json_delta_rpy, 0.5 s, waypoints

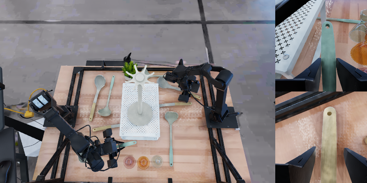R 167 -327 29, -11 -54 -83, -91 39 -13, 36. L -181 99 130, 25 -81 -53, -97 -23 -10, 19. Camera -283 4 1034, 42 2 -91, 1 -100 -1

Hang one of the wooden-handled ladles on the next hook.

{"right": {"position": {"x": -1.5, "y": -6.5, "z": -10.4}, "rotation": {"roll": -0.1, "pitch": -0.1, "yaw": 0.2}, "grip": 0.41}, "left": {"position": {"x": 17.1, "y": -27.0, "z": 141.9}, "rotation": {"roll": -17.0, "pitch": -14.5, "yaw": 1.8}, "grip": 0.03}}
